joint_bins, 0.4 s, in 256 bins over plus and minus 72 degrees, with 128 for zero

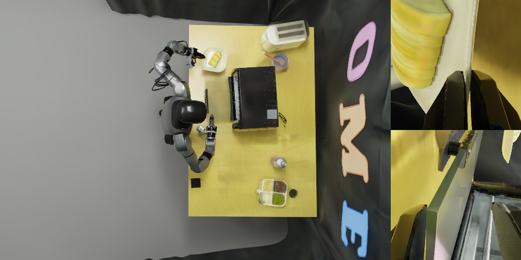R joints -48 -51 77 2 -61 -22 -27, 175 16 54, 2 97 -25, -1 25 97, 40. L joints 52 51 47 15 42 -60 8, 108 371 96, 82 -12 -55, -55 7 -83, 3. Camera 32 -99 1988, 2 2 -100, 100 4 2

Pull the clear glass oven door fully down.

128 130 128 130 128 127 128 109 128 128 128 128 128 128 128 0
